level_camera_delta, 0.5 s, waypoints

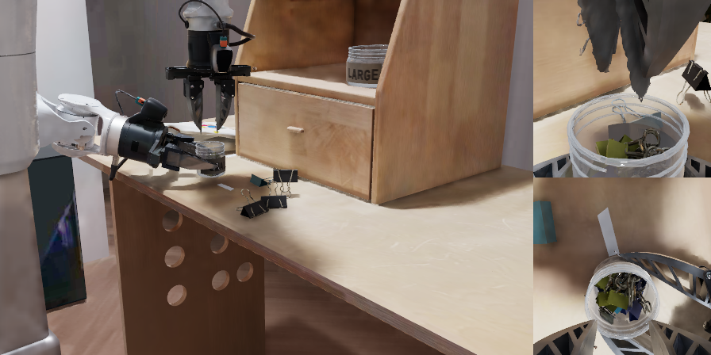R -104 226 1039, 1 100 0, -91 1 -41, 29. L -103 288 1035, 96 26 -9, -9 0 -100, 50. Camera 323, 0 29 96, 100 1 0

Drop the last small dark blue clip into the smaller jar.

R562467424501523501501 L500499500500500500459
